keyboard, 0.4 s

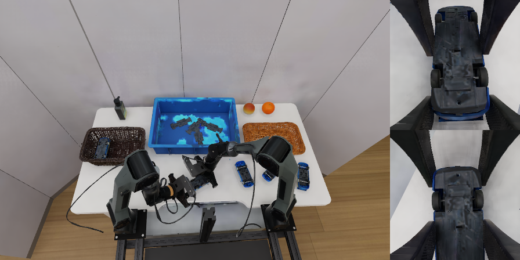R 26 966 359, -30 93 -20, -50 2 86, 44. L -24 987 328, 63 68 37, 50 0 -87, 48. Camera 1018, 0 84 55, 100 0 0

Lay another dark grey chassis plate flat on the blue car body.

R> x8 L> x10
